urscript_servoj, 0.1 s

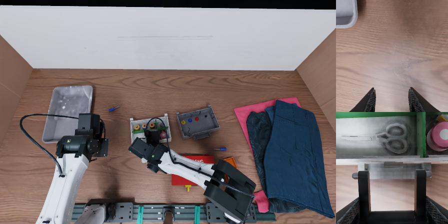R joints 60 109 70 -31 18 48, 256 79 63, 44 12 -89, 16 -99 -6, 55. L joints 0 68 56 -64 -12 2, 232 294 172, 24 23 -94, 5 -97 -22, 30. Camera 41 18 876, 45 -1 -89, 0 -100 1
servoj([1.0459, 1.9072, 1.2225, -0.5395, 0.3154, 0.8377]) # right
rq_move(102) # right
servoj([0.0074, 1.1946, 0.9824, -1.1085, -0.2178, 0.0363]) # left
rq_move(170) # left

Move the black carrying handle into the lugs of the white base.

servoj([1.0461, 1.9118, 1.2230, -0.5380, 0.3187, 0.8404]) # right
rq_move(136) # right
rq_move(172) # left
